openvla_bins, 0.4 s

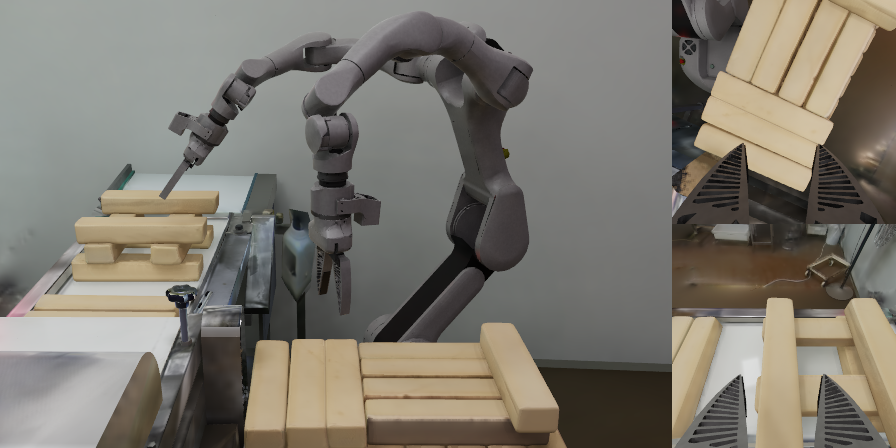R -462 -99 2056, -60 75 29, 0 -36 93, 97. L -6 147 1477, 0 94 34, 43 31 -85, 90. Camera 876, 0 -94 -34

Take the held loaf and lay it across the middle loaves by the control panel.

137 125 127 128 128 128 211 128 128 128 128 128 128 190
